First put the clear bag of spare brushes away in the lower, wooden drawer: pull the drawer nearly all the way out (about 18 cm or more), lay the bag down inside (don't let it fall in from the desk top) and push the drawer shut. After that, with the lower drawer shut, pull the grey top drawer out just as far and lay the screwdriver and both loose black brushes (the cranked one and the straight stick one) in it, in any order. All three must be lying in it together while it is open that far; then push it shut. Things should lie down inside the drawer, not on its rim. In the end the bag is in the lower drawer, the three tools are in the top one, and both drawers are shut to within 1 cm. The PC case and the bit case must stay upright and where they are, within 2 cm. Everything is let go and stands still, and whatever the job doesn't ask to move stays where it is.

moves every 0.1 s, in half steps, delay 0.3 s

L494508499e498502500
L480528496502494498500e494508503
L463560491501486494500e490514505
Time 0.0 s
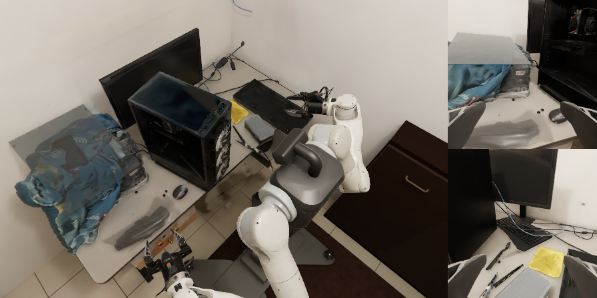C556 R568736469408523530531500595083e629752378 L440737318456524586589497546083e547732256

L451590489501482492500e487520507
L447620493499480490500e479526510
L450648499497478486500e477530512
L463666510495478484500e473530515
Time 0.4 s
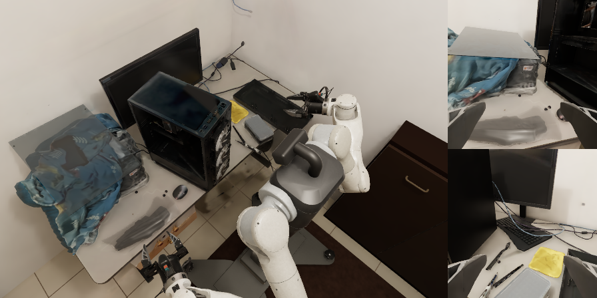C556 R568736469408523530531500595083e629752378 L434746317451525583585495552083e545734257

L478680518491482485500e471530517
L497686528487488485500e469530517
L515680533483490488500e470528519
L530668537481494490500e474526519
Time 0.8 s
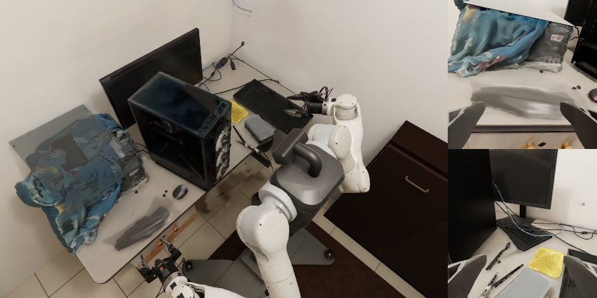C556 R568736469408523530531500595083e629752378 L425778318441533573575490565083e540740259

L540650538481500492500e473524517
L543626532481502494500e475518514
L543600526484504496500e481514512
L534570519488504499500e485510509
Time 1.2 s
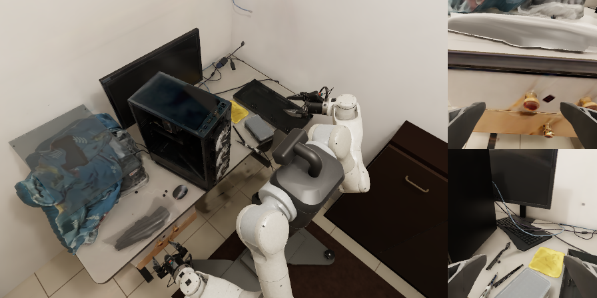C556 R568736469408523530531500595083e629752378 L428814325439546565570494571083e534746263

L519540510494502501500e490506505
L506516503e496502502
hold
hold
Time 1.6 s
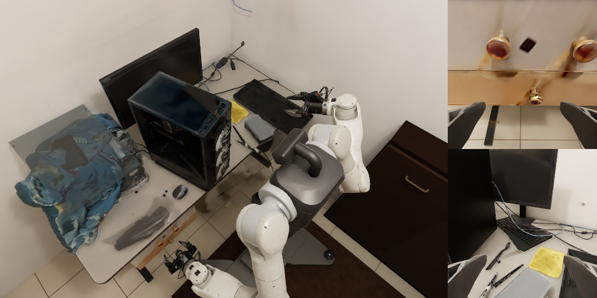C556 R568736469408523530531500595083e629752378 L436832330441554561572499570083e531748265

hold
hold
L495506509496500496460
L490512519493500495460
L487510527495500494460
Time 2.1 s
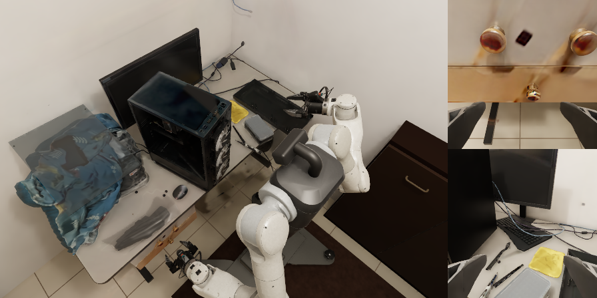C556 R568736469408523530531500595083e629752378 L436833330442554561572500570083e530749266

L488510525495500494471
L488512521493500495484
L494510517496500496495
L492510517496500496500
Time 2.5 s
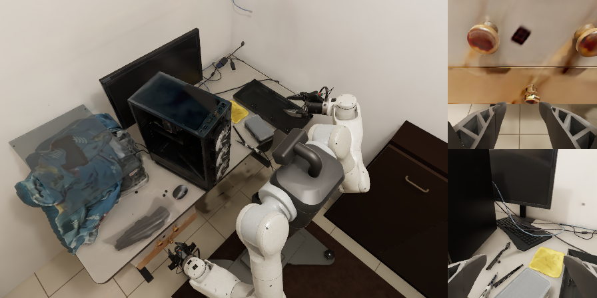C556 R568736469408523530531500595083e629752378 L434836334444559558572500570031e528751267

L492514519493500495500
L488512523493500495500
L488514523493500493500
L488514523493500493500
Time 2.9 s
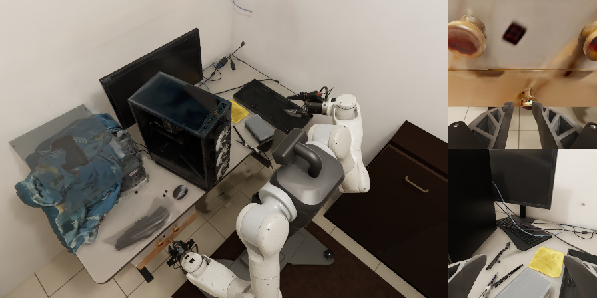C556 R568736469408523530531500595083e629752378 L432838338446563556572500570021e524753270

L491510515
L496508504
L502512500
L502512500
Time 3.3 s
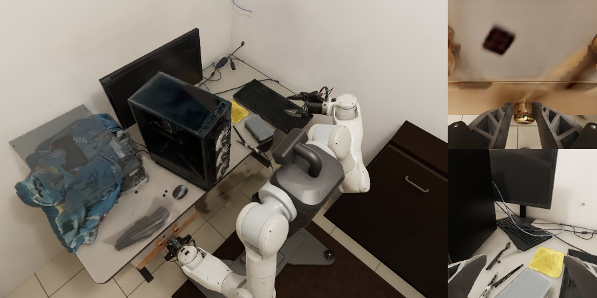C556 R568736469408523530531500595083e629752378 L430840342449568553572500570021e521755273

L504512498
L505512493
L507512493
L507512493498498498490
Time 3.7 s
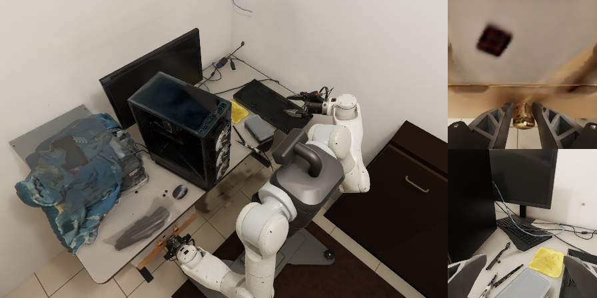C556 R568736469408523530531500595083e629752378 L429841343449567553572500570021e520756274

L505512493498498498490
L505510493498498498491
L505510491498498498491
L505510491498498498491
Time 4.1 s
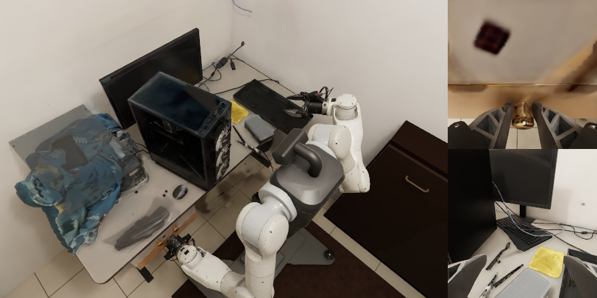C556 R568736469408523530531500595083e629752378 L429842343448567553572500570020e520756274

L511516487
L514524483
L520528478
L524532474495500494490
L527534471493500495490
L529536467493498493490
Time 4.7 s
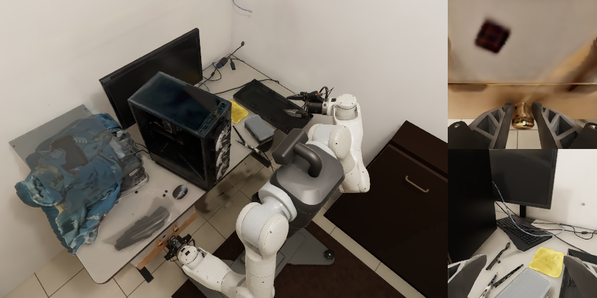C556 R568736469408523530531500595083e629752378 L429842343447565554572500570020e520756274

L533534465493498493490
L535534463493498493490
L535534463491498491490
L535534463491498491490
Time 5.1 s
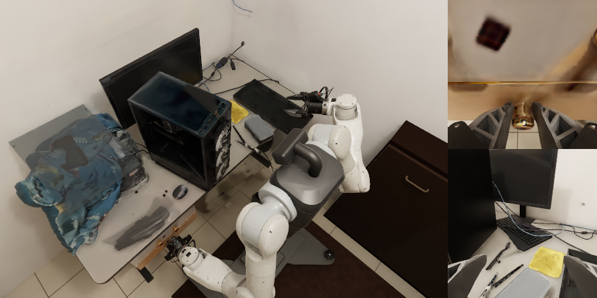C556 R568736469408523530531500595083e629752378 L430842343446564555572500570020e521756274

L536534460491498491490
L538532458491498491490
L540532456491498491490
L540530456493498493490
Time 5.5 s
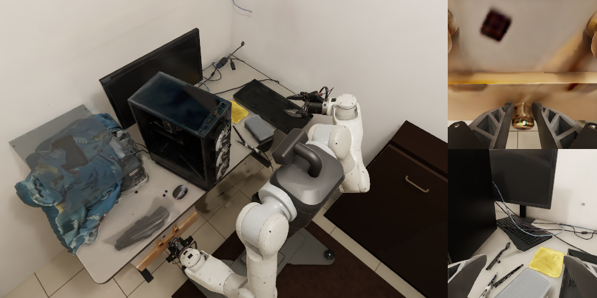C556 R568736469408523530531500595083e629752378 L431842341446564555572500570020e522755273

L542530454493498493490
L544530454491498491490
L544528452491498491490
L544526452493498493490
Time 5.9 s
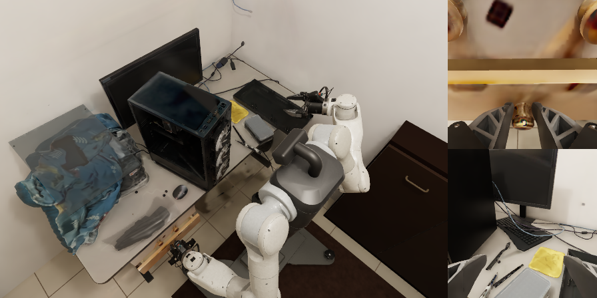C556 R568736469408523530531500595083e629752378 L435842338446564555572500570020e525753271

L544526454493498493490
L544526454493498493490
L542524454493498493490
L538524458493498493490
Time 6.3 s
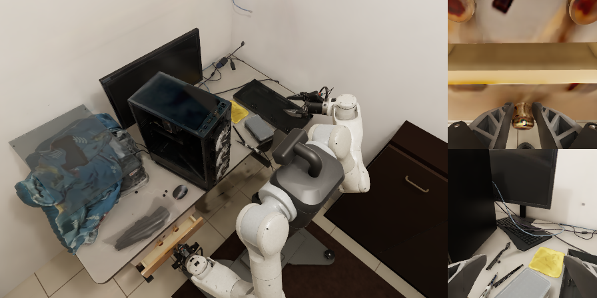C556 R568736469408523530531500595083e629752378 L439842334447564555572500570020e528751268

L536524460493498493490
L540524458493498493490
L542522456493498493490
L542522456493498493490
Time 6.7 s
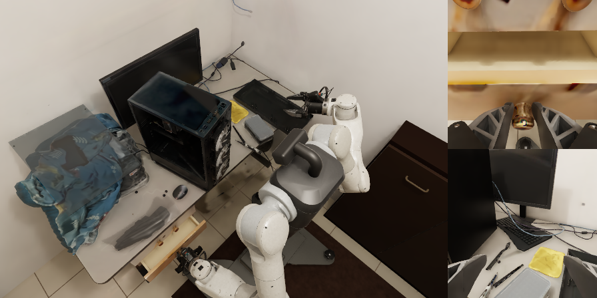C556 R568736469408523530531500595083e629752378 L443842329447565555572500569020e531749265

L540522456493498493490
L540522456495498494490
L540520456495498494490
L536520460493498493490
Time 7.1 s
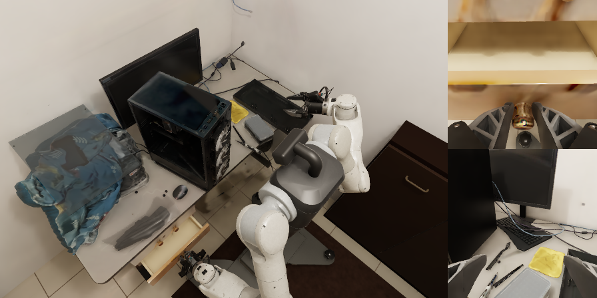C556 R568736469408523530531500595083e629752378 L448842325447565554572500569020e534746263

L534520461493498493490
L536520460495498494490
L540520458495498494490
L540520456493498493490
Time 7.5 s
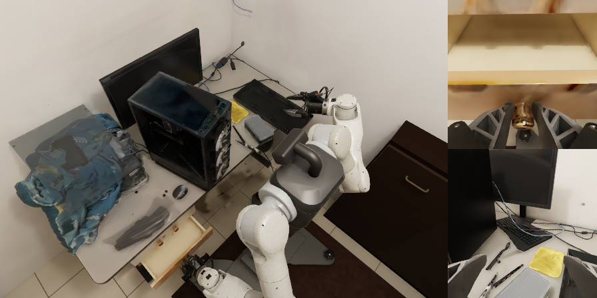C556 R568736469408523530531500595083e629752378 L451842321447565555572500569020e536744261

L540520456493498493490
L540520456495498494490
L538520458495498494490
L534520461493498493490
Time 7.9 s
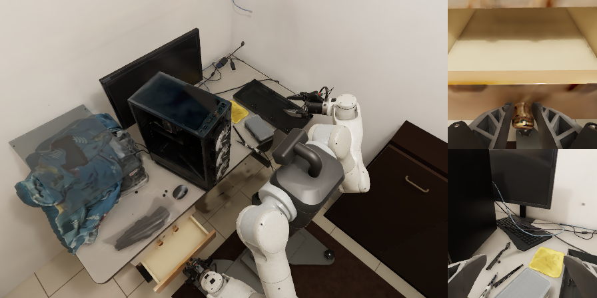C556 R568736469408523530531500595083e629752378 L456842317447565555572500569020e539741260

L535520463493498493490
L535518463493498495490
L533518463495498494490
L531518465495498492490
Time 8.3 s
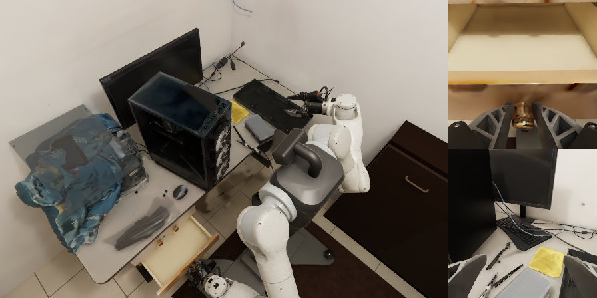C556 R568736469408523530531500595083e629752378 L459842314447565555572500569020e540739259

L529518465493498493490
L529518467493498495490
L529518467495498494490
L527518469495498494490
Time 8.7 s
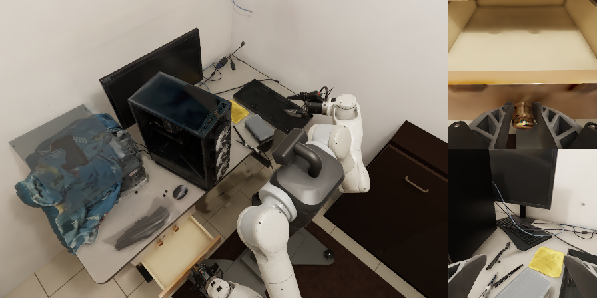C556 R568736469408523530531500595083e629752378 L461842311448565555572500569020e542738258

L525518469493498495490
L525518469493498495490
L525518469493498495490
L525518469493498495490
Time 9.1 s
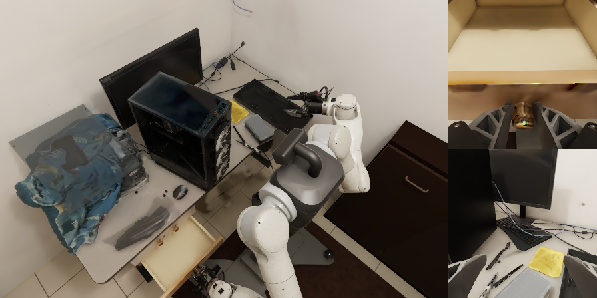C556 R568736469408523530531500595083e629752378 L463842309447565555572500569020e543736257

L525518469495498494490
L525518469495498494490
L525518469493496493490
L525518469493496493490
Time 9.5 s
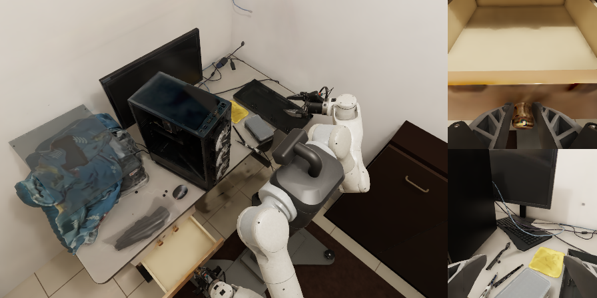C556 R568736469408523530531500595083e629752378 L465842308447565555572500569020e543736257

L525518469493498495490
L525518469495498494490
L525518471495498494490
L524518474493498493490
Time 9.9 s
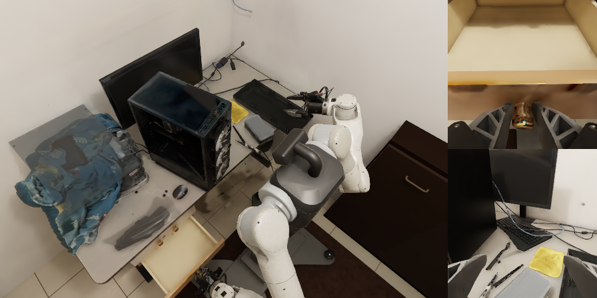C556 R568736469408523530531500595083e629752378 L466842307447565555572500569020e544735257

L522518474493496493490
L520518476493496495490
L520518476493498495490
L520518476493498493490
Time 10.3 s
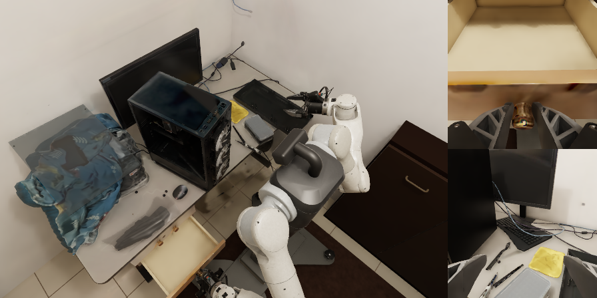C556 R568736469408523530531500595083e629752378 L466842306447565555572500569020e544735257

L520518476495498492490
L520518476495498494490
L518518476493498495490
L518518478493498495490
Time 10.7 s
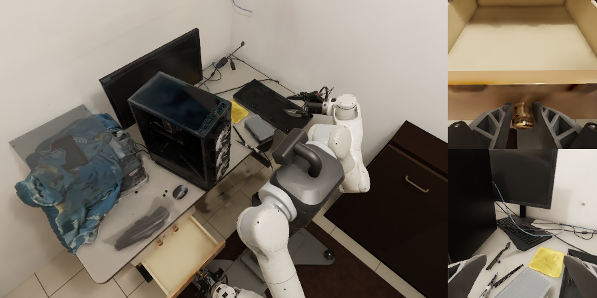C556 R568736469408523530531500595083e629752378 L467842306447565555572500569020e545735257

L518518478493498495490
L514512483493498495490
L509508487493498495490
L507504489495498494531
L505502489495498494531
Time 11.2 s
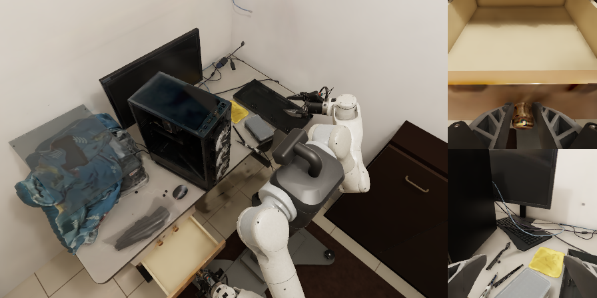C556 R568736469408523530531500595083e629752378 L467842305447565555572500569020e545734257

L502480496494508499520
L500458500490518503500
L504444498486526501500
L502436502484530501500
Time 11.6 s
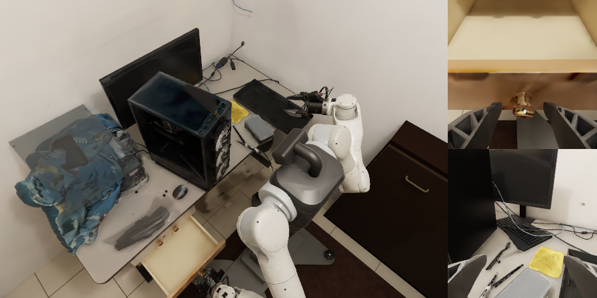C556 R568736469408523530531500595083e629752378 L468842304450569552572500569048e544732255

L491434507484532503533
L483438512484532503533
L466444519482532506519
L454448526482532506500
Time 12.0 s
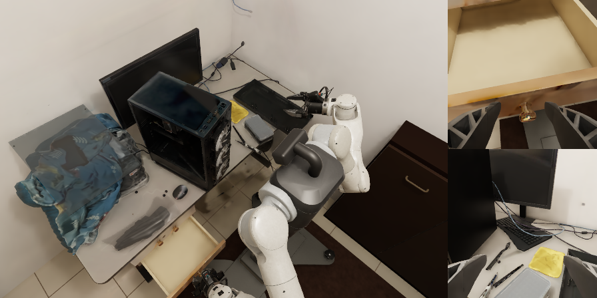C556 R568736469408523530531500595083e629752378 L468831303459574553584508554056e541722249

L445450531482532506500e453494490
L441452532482532506500e449502495
L435452532484532505500
L435452532484532505500
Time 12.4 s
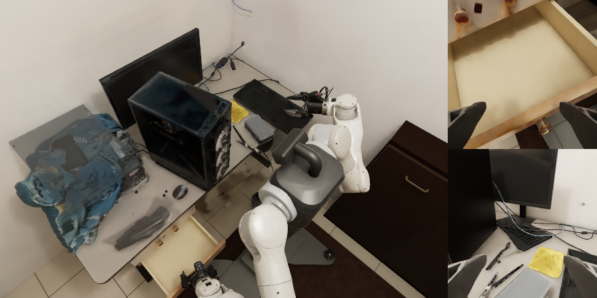C556 R568736469408523530531500595083e629752378 L460820306469581551594517531081e530715244

L435454530483532508500
L437454530483532508500e427496509
L437456530482532506500e427496513
L434456526482530506500
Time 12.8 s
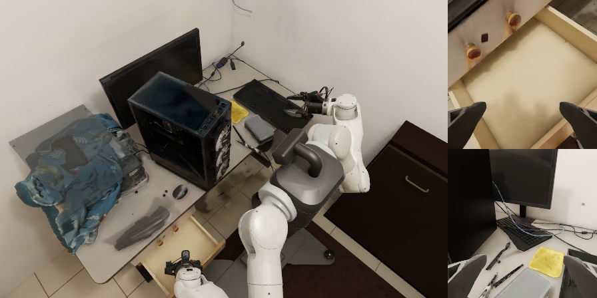C556 R568736469408523530531500595083e629752378 L447811312478586546597522505081e516713243

L432456526482530506500
L434456524482530506500
L434456524483530508500
L434458524483530508500
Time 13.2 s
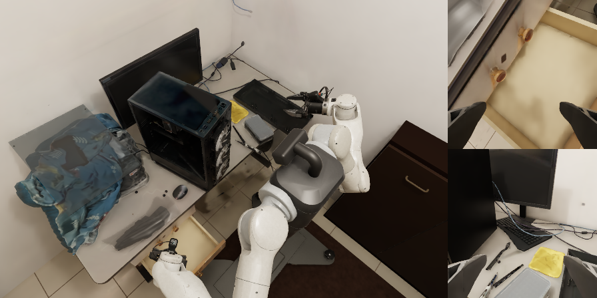C556 R568736469408523530531500595083e629752378 L435802319485591539594525478081e499711246

L434456526482530506500
L434456524480530506500
L434456524480530506500
L434456524482530506500
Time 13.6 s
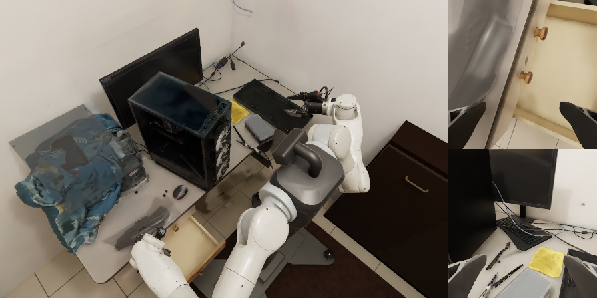C556 R568736469408523530531500595083e629752378 L421793324489595529585524454081e482703254

L434456524482530506500
L434458522482530506500
L444464519486524505500
L455474512488518503500
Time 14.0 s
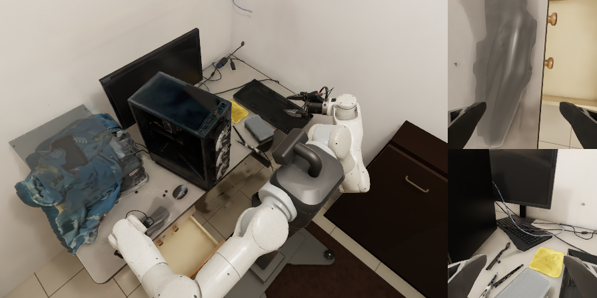C556 R568736469408523530531500595083e629752378 L408784330491598518570519432081e468694265

L478488506492508501500
L494496501
hold
hold
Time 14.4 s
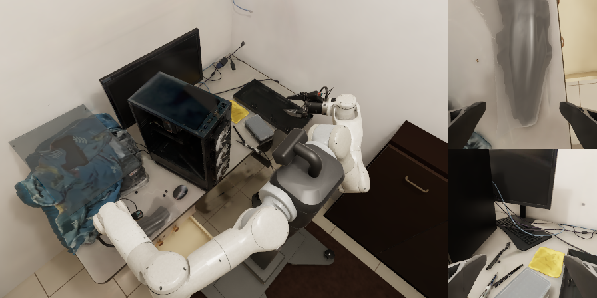C556 R568736469408523530531500595083e629752378 L398777334490599510557514419081e461687276

hold
L498514500498500496500
L496526498495500494500
L492528497496500496500
L494530497495500494500
L496522498496500496500
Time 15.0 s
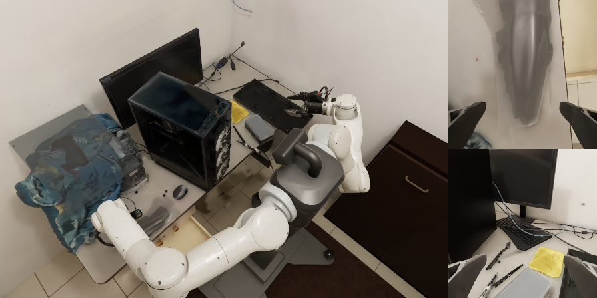C556 R568736469408523530531500595083e629752378 L397778334492599509557512419081e459687279

L494522497496500496500
L494526499496500496500
L494528499496500496500
L496530498496502496500
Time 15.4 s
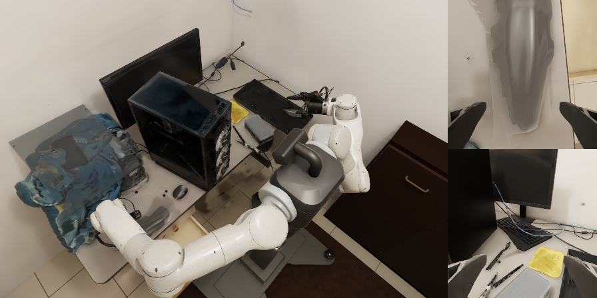C556 R568736469408523530531500595083e629752378 L396783334495600506557508418081e457687284

L494530497496500496500e488498539
L494530497495500494500e488496543
L489526495494500497500
L494528497
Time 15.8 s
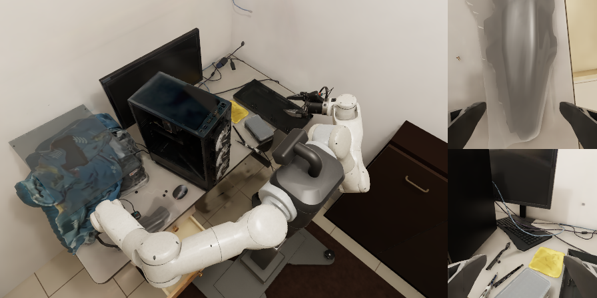C556 R568736469408523530531500595083e629752378 L395789334498600503557504418081e454688290

L498528496
L500528498
L500530500e494500527
L500522502e495496529
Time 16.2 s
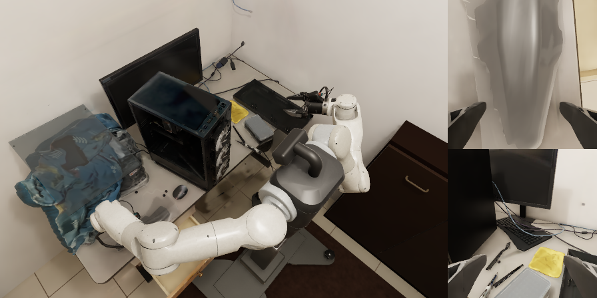C556 R568736469408523530531500595083e629752378 L394795334500600500557500418081e452689297

L496506496498502502460
L496500498500500502460
L500500500500500500460
L502500500500500500460
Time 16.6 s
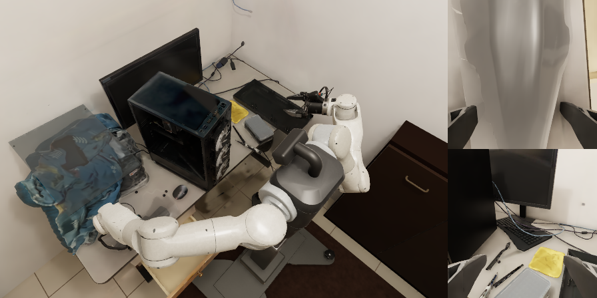C556 R568736469408523530531500595083e629752378 L394800334500600500557500418074e452690301

L500500500500500500460
L500500500500500500460
L514476495
L525450488
